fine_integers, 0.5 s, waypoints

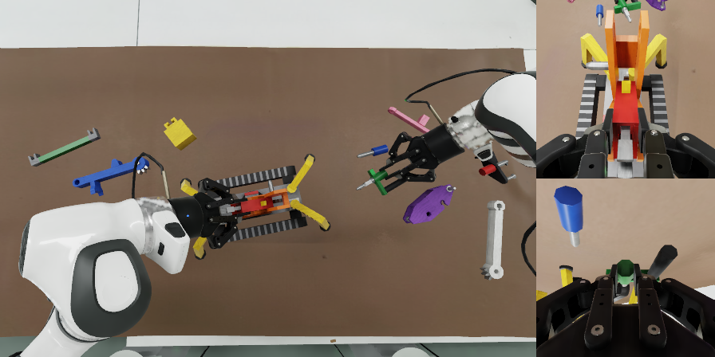R 557 -304 65, -37 60 -71, -86 -52 0, 22. L 468 52 169, 15 -71 -69, -98 -20 0, 25. Camera 462 0 748, 11 0 -99, 0 -100 0
55656,-30376,6510,-22639,12786,9432,2187,46832,5246,16931,19449,-15811,8280,2517

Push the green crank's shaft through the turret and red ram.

55656,-30370,6530,-22634,12782,9429,0,46759,5844,17231,19622,-15615,8253,1
